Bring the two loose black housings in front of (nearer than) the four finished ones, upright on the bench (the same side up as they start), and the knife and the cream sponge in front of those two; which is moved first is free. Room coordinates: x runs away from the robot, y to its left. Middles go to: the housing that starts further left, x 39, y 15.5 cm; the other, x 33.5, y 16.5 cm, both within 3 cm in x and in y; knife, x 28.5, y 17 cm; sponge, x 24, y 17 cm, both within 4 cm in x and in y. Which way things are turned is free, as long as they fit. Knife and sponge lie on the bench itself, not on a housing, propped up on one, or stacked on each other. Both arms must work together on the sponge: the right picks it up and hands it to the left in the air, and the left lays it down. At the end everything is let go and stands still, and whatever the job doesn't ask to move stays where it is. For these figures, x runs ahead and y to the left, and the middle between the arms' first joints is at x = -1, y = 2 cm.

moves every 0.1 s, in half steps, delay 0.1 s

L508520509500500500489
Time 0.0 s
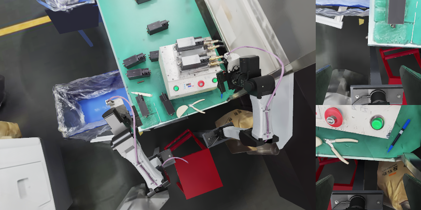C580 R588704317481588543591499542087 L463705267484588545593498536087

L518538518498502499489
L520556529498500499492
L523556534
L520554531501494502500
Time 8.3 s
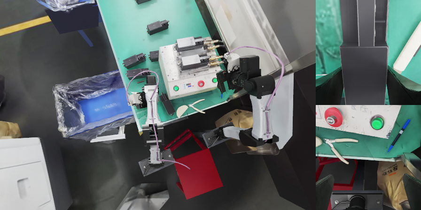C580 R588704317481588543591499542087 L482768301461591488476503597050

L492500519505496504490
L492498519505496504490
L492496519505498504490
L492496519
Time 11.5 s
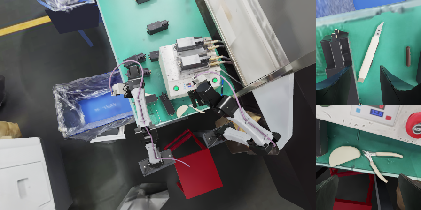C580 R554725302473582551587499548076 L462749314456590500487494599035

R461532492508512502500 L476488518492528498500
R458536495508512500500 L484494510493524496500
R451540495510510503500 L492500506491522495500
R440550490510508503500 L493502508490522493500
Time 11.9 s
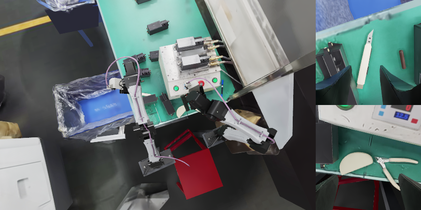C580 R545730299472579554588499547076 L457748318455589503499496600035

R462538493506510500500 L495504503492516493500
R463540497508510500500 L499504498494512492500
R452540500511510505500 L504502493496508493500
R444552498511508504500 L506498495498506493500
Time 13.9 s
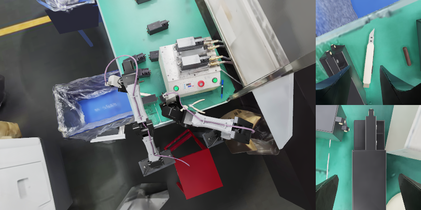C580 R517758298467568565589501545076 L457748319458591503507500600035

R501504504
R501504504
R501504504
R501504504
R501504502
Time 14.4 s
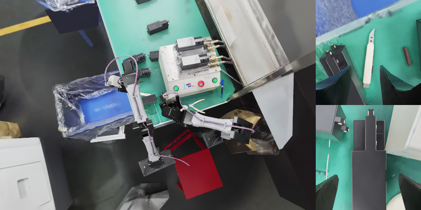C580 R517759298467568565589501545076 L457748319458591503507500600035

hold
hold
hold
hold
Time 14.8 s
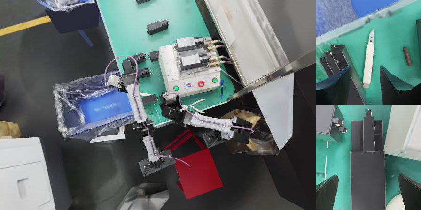C580 R517759298468568566590500544076 L457748319458591503507500600035

R498516499
R499530498
R501540496
R503540497
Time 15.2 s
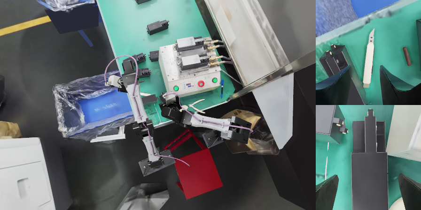C580 R516762298467567567590501544076 L457748319458591503507500600035

R502530499
R502524501
R502518501
R500514500
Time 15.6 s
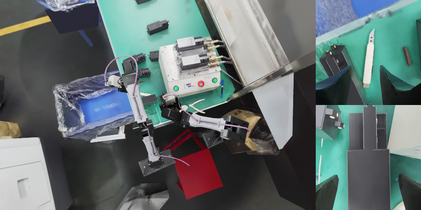C580 R517767298468567566590500544076 L457748319458591503507500600035

R502508501498500499460
R500502500500500500460
R500500500500500500460
R498500499500500500460
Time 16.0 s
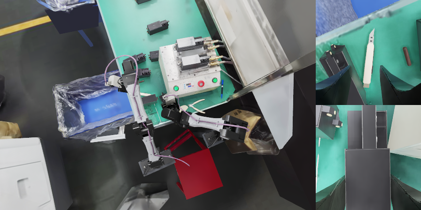C580 R517769298468568566590500544050 L457748319458591503507500600035

R500500500500500500460
R500500500500500500460
R491470503500500506490
R480442504503500511490
R477434508504500514490
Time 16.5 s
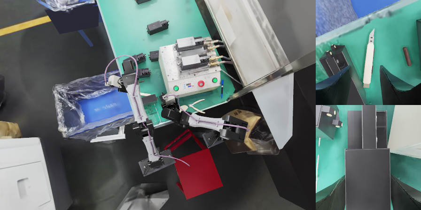C580 R517769298468568566590500543050 L457748319458591503507500600035

R480414502504496514490
R484396497504494516490
R501410477504484514490 L518520497494504494500
R515434459503474509490 L538540493487508488500
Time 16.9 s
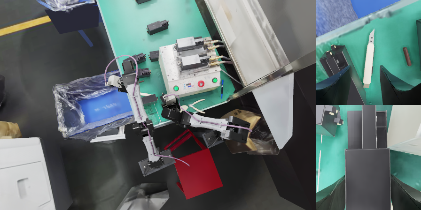C580 R518764297467568565590500544050 L456748319458591503507500600035

R521462458503474503490 L538542493487508488500
R526484458502466501490 L555558492484512478500
R524486463502462501490 L566568489480514471500
R518480468501464502490 L562568488480512471500
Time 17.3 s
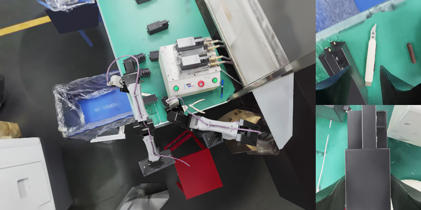C580 R522761291459568561584501555050 L460752319462592500510504599035

R511474476503466503490 L552568495484512472500
R511476485503470505490 L541556502491510476500
R514480488503472503490 L536548505493508481500
R512480493503476505490 L532542504493508483500
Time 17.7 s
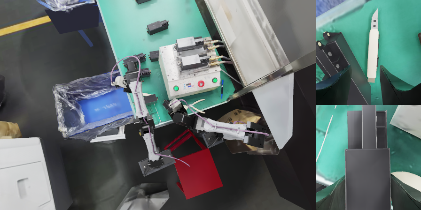C580 R525761286451568554575501566050 L465761318471596495513510599035

R506478500505482506490 L528534504494506486500
R504482499503484503490 L523530507497506489500
R503486497503486503490 L517520512501506490500
R505488497501488502490 L516516509502506492500
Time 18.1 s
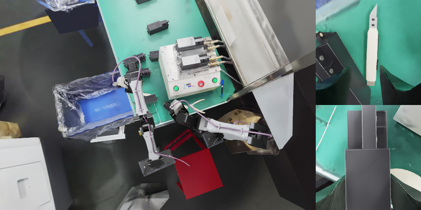C580 R527761285447568551569500572050 L467766319475596492515512598035

R505488497501488502490 L513520512502506492500
R503488497501488502490 L514524510500504492500
R502486499501490502490 L515526505498504493500
R499482502503492505490 L515520507498504493500
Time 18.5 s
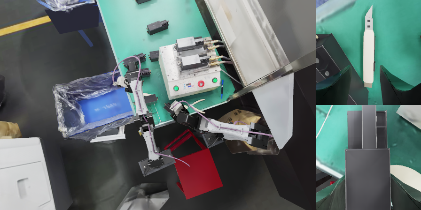C580 R529763284447570548566499575050 L467768320475597492515512598035

R497478503502494507490 L513510506502504494500
R498478506502496507490 L513506506502504494500
R496476505502496507490 L514504502500504494500
R496476505502496507490 L514504502500504494500
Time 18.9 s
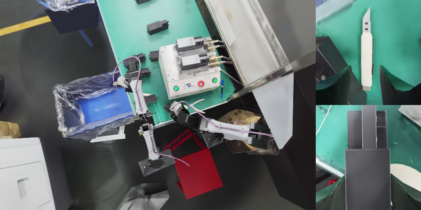C580 R529763283446570547565499576050 L467769320475597492515512598035

R497480503502496507490 L514504502500504494500
R497488503 L510504501
R498496501 L506504500
L502504499
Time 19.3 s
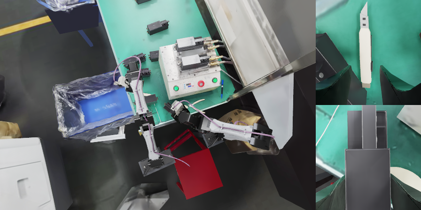C580 R528761284443568547564500577050 L468769321477597493517511598035

hold
hold
hold
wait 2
L500518492
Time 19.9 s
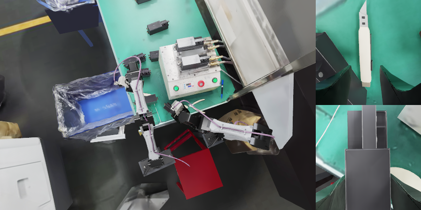C580 R528761284443568546563501577050 L469769321478597493518511598035

L500528487496500501500
L500522479
L499498491
L498484493
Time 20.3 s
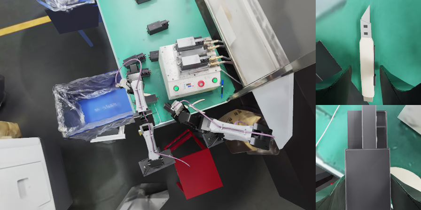C580 R528761284443568546563501577050 L469778318479597489518515597035

L497484497
L496490499
L496494501
L495498503503500503500
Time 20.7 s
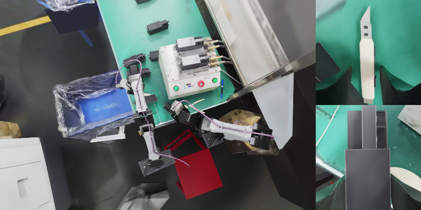C580 R528761284443568546563501577050 L469778318479597490518514597035

L494502506
L493504508505500504500
L493504508505498504500
L494504505
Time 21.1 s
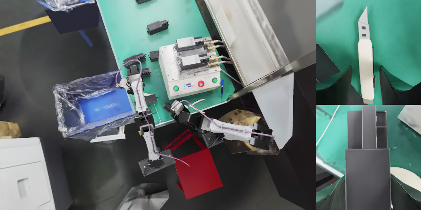C580 R528761284443568546563501577050 L469778319478597492519512597035

L496504501
L496504501
L496504501
L496504501
L496504501
L496504501
L496504501
L496504501
L496504501
L496504501
L496504501
L496504501501498502493
L496504501501498502493
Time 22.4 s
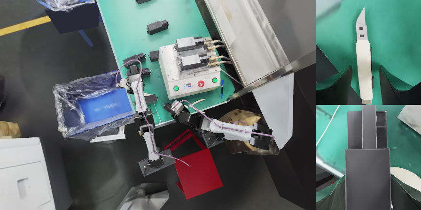C580 R528761284443568546563501577050 L469778319478597493519512597033

L494504498499498502486
L494504494499496504486
L494502494497496503486
L495502490497498503489
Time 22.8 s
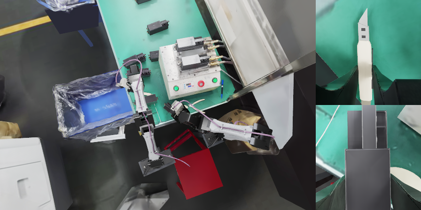C580 R528761284443568546563501577050 L469779321478598495519509598017

L492502491497498503490
L494502492497498503494
L494502492497498503494
L491488501499498504494
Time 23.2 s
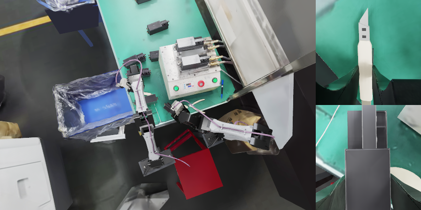C580 R528761284443568546563501577050 L469779321478597495519509598016

L484474510501498504490
L481450515505498504490
L477426535518498503490
L476384530528496504490
